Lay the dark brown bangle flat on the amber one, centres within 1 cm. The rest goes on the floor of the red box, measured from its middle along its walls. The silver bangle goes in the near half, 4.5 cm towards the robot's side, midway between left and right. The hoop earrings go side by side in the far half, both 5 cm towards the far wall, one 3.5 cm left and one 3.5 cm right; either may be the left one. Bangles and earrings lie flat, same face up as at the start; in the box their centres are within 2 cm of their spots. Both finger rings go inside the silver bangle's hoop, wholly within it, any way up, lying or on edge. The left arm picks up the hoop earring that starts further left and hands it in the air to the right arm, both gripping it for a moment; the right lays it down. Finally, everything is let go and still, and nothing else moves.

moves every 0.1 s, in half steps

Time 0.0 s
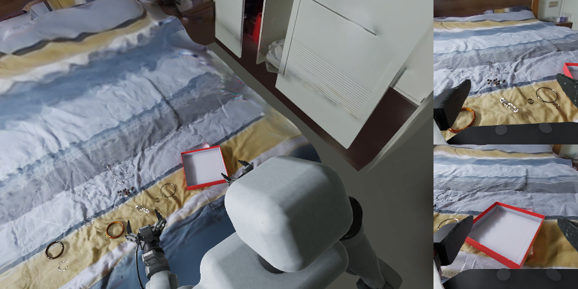C555 R511759399435531569572499569101e620731279 L426753346459526587591500542101e484727192

R474516497493498493491
R448532495486498487491
R450514495491498492493e495526550
R450514495491498492486e498526559
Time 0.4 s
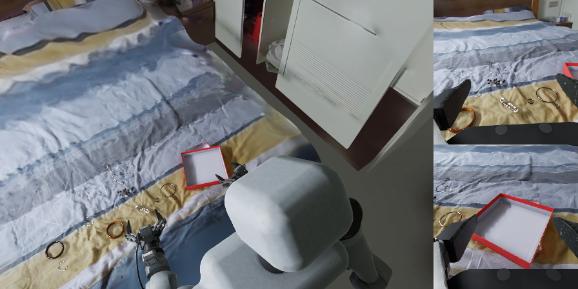C555 R504765399437542566572499569090e617735285 L426753346459526587591500542101e484727192

R443530492488494486488
R432528492486494487492
R434530494486498487486
R432530494486498487488e455538571
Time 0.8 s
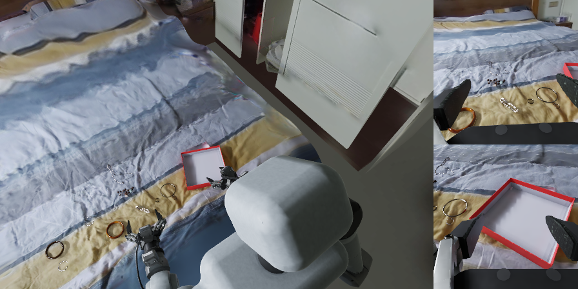C555 R494771397441553560571498571078e611742294 L426753346459526587591500542101e484727192

R434528493486496487491e484526615
R436530495489494484486
R434532494489494484488
R436532495491494482492
